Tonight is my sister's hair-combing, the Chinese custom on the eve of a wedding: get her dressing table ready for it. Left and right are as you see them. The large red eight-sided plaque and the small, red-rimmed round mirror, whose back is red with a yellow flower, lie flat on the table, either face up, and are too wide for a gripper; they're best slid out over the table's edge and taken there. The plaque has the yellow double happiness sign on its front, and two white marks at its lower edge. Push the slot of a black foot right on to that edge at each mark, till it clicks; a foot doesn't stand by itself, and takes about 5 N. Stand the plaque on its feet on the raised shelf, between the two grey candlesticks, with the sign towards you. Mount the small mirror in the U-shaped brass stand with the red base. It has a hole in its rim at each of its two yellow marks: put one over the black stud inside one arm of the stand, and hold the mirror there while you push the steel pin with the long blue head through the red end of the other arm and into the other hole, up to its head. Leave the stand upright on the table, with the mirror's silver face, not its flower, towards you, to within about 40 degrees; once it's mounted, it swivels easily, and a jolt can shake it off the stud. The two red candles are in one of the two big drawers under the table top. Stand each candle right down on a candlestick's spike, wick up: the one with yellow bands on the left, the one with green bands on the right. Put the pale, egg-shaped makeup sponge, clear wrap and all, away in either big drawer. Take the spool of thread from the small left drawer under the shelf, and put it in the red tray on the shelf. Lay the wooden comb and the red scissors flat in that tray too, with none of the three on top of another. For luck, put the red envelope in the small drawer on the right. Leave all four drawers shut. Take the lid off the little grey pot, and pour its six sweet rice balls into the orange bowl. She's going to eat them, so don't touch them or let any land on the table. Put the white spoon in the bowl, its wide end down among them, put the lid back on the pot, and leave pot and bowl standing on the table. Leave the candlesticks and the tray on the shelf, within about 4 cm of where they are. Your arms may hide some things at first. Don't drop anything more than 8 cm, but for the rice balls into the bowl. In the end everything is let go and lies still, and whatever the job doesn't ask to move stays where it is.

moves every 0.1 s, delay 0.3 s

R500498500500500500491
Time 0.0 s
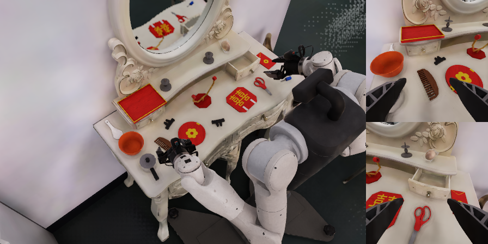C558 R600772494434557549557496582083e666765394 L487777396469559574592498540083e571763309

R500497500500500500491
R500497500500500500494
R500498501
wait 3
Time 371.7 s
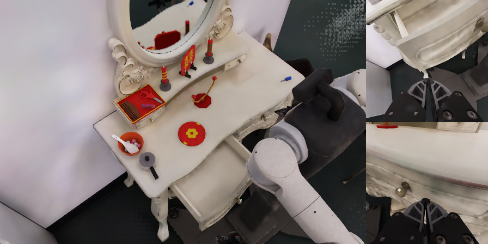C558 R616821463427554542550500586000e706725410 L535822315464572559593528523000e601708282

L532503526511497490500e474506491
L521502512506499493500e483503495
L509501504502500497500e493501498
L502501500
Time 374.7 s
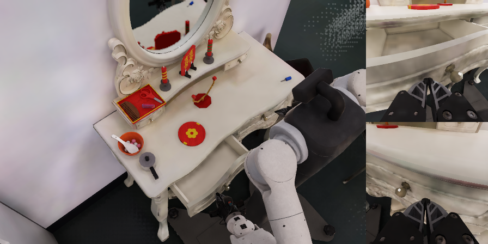C558 R616821463427554542550500586000e706725410 L537825361472554579594500534000e578722276

L487498514
L490498510
L490498510
L489498512
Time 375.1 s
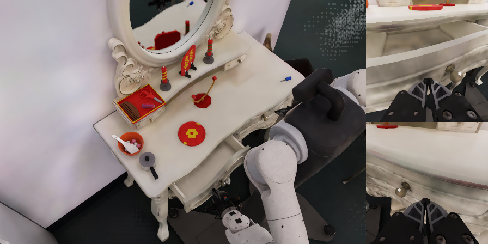C558 R616821463427554542550500586000e706725410 L533825366472554579594500534000e576725276

L488497514
L488497514
L488498514
L488498514
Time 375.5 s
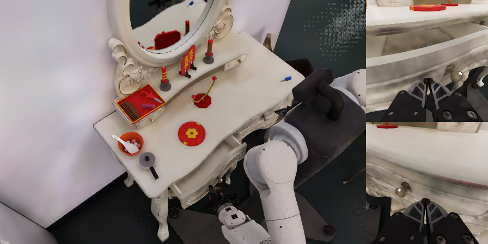C558 R616821463427554542550500586000e706725410 L530825369472554579594500534000e575728277

L489498513
L491498510
L492498509
L492498509
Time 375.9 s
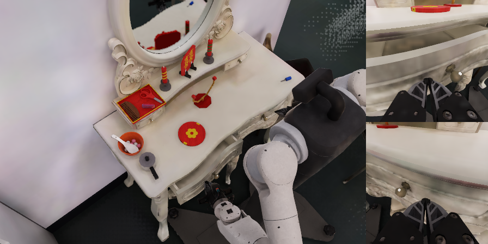C558 R616821463427554542550500586000e706725410 L526825374472554579594500534000e573731278

L492498510
L492498509
L493498508
L494498507
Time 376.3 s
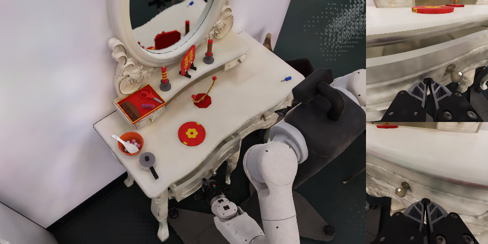C558 R616821463427554542550500586000e706725410 L523825377471554579594500534000e572733279

L494498506
L495498506
L495498506
L495498506
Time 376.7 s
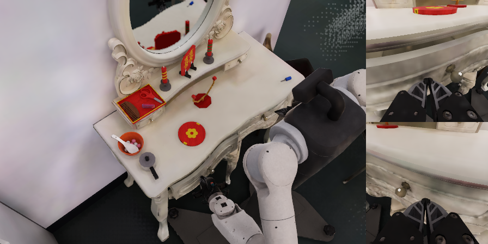C558 R616821463427554542550500586000e706725410 L521825380471554579594500534000e571735280

L495498506
L495499505
L495499505
L495499505
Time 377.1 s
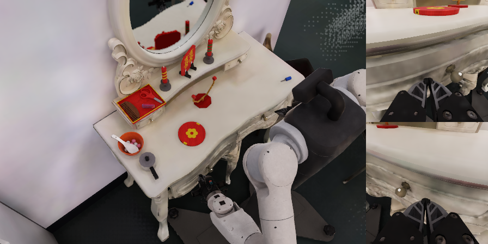C558 R616821463427554542550500586000e706725410 L520825381471554579594500534000e570736281

L496499505
L496499505
L495499505
L495499504
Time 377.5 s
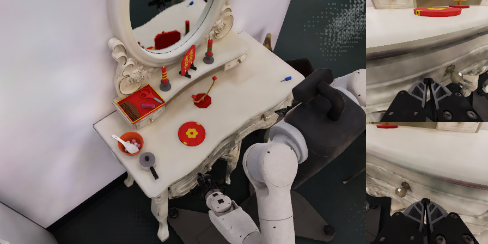C558 R616821463427554542550500586000e706725410 L519825383471554579594500534000e569738281

L497499503
L498499502
L498499501
L498499501
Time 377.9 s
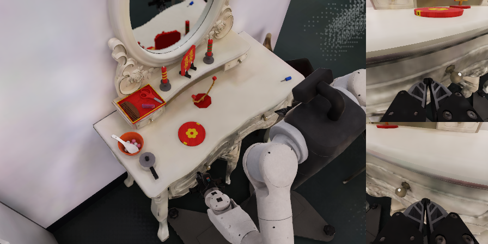C558 R616821463427554542550500586000e706725410 L518825384472554579594500534000e568739282

L498499501
L498499501
L498499501
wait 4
L498500501
L497500502
L497500503
L498500503
L498500503
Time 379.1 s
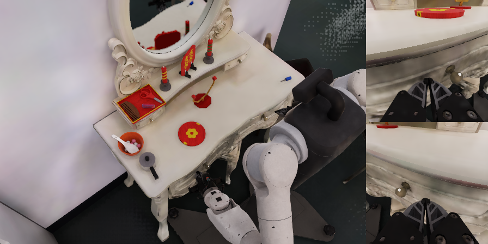C558 R616821463427554542550500586000e706725410 L517824385471553580594500534000e568739282

L499501503
L499501503
L499501502
L499501502
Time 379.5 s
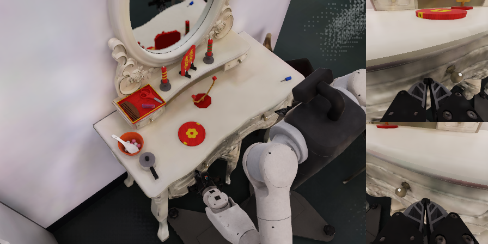C558 R616821463427554542550500586000e706725410 L515824386471553580594500534000e567740283

L499501503
L498500504
L496498504
L495497505
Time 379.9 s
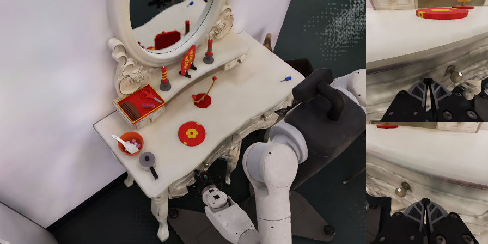C558 R616821463427554542550500586000e706725410 L515825387471553580594500534000e567741283

L500500500500500500500
L500500500
hold
hold
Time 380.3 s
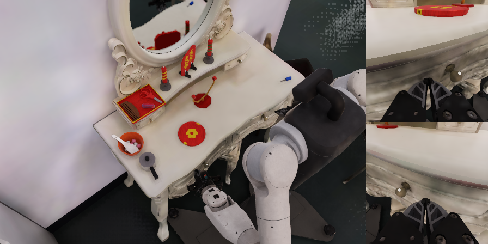C558 R616821463427554542550500586000e706725410 L516825387472554579594499533000e567741284

hold
L504492488500500500540
L508484476500500500540
L509490481499500499540
L506498494499501499536
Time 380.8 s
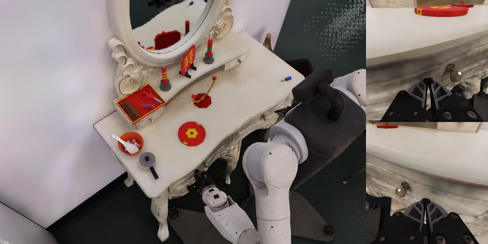C558 R616821463427554542550500586000e706725410 L515825387472554580594499534005e567740283

L503501500500501499523
L503502499499500499511
L502502498
L502501499
